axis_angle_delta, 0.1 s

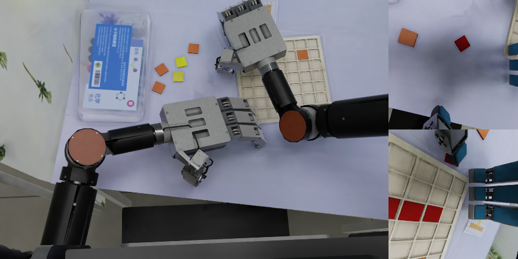R 556 -72 11, 14 -4 -99, -96 24 -14, 18, tips -101 -70 133, -90 -98 127, -65 -114 123, -40 -130 119. L 271 -3 34, -12 15 -98, 70 -69 -19, 141, tips -105 37 147, -155 202 129, -125 219 128, -94 233 128. Camera 85 36 907, 28 -1 -96, -4 -100 0

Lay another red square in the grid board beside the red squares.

right position: -1.0 -0.3 -0.1; rotation: 0.03 0.00 -1.00 1.0; gripper: 2.1; thumb: 0.1 0.0 0.0; index: 0.0 0.0 0.0
left position: 0.0 0.0 0.0; gripper: 14.2; index: 0.1 -0.1 0.1; middle: 0.0 -0.1 0.0; ring: 0.0 0.0 0.0
